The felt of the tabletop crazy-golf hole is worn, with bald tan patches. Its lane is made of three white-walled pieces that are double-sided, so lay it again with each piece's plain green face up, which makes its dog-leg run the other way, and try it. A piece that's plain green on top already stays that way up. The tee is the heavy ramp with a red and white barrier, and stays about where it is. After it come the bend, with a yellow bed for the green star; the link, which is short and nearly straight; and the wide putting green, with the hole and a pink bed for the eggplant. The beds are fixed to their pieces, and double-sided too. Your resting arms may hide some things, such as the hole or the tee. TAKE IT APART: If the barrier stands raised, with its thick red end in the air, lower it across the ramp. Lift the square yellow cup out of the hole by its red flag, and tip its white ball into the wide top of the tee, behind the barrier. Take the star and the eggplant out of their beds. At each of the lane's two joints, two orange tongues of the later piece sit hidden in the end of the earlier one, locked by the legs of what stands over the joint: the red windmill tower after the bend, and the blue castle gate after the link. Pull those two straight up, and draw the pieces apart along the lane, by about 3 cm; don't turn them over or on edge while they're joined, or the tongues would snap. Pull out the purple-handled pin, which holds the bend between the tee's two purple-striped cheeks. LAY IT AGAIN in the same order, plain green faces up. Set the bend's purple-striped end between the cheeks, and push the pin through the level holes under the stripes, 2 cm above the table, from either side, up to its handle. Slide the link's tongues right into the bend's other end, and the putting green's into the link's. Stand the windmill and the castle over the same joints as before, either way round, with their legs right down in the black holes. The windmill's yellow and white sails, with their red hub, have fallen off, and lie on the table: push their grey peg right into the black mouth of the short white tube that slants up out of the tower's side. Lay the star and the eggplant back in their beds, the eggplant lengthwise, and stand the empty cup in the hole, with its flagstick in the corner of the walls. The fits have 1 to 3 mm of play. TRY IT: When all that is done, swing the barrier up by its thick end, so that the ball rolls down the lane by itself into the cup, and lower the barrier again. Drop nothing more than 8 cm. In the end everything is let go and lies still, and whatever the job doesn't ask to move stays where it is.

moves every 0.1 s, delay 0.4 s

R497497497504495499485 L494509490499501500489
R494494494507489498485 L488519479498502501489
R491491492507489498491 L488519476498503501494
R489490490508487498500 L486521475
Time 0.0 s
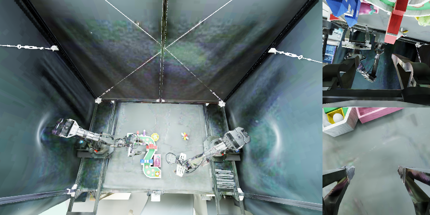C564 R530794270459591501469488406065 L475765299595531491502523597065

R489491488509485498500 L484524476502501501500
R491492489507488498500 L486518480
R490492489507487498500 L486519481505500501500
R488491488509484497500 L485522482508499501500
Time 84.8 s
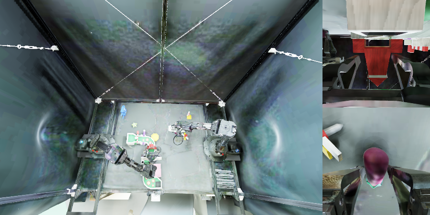C564 R540805343501600509600499498032 L488787307501524597400501501064

L500499502
L500499502
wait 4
R501501500500500500519 L500499501500499500460
R501501499500500500519 L499499500500499500460
R501501500500500500516 L500500500500500500460
R499499500 L501500499500500500460
R498498501 L500500498500500500460
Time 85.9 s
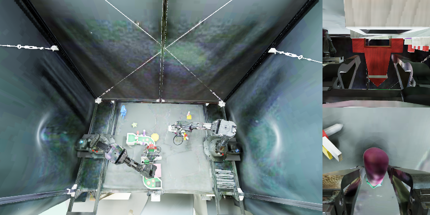C564 R540805343501600509600499498033 L488787308501524597400501500058

R497497501 L500500499500500500460
R498498501 L500492499
R497497501 L501484499
R497497501 L501472499
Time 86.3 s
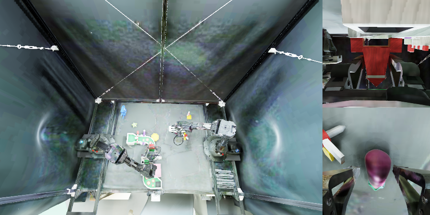C564 R541806342502600508600498498049 L487787308500524597400501500041

R497497501 L501464500
R497497501 L497464509495497505490
R497497501 L492467519490494509490
R498498501 L490477527486492512490
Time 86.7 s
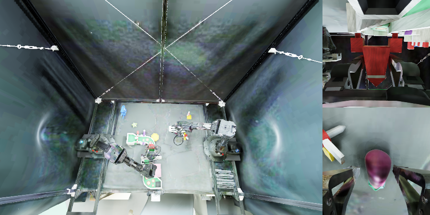C564 R541806342502600508600498498049 L487784308500524597400501500041

R497497501 L489485529484491512490
R497497501 L488492529483492512490
R498498501 L488495528483493511490
R498498501 L487497528482493510490
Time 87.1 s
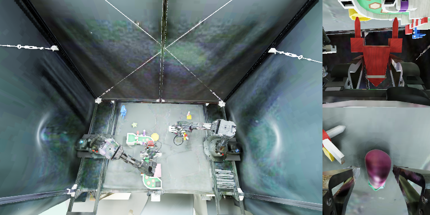C564 R541806342502600508600498498049 L485772312494529595400492496041

R497497501 L486498529481493510490
R497497501 L486499531480494508490
R497497501 L486500532480494507490
R496490500 L486500533479495505490
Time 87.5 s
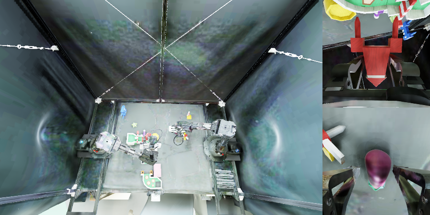C564 R541806342502600508600498498049 L480769323479545587404475489041

R495483499 L485501532479495504490
R493473497 L485501534478495501490
R490464496501501503500 L485502535478496500490
R479468486501503503500 L486503534480496498490
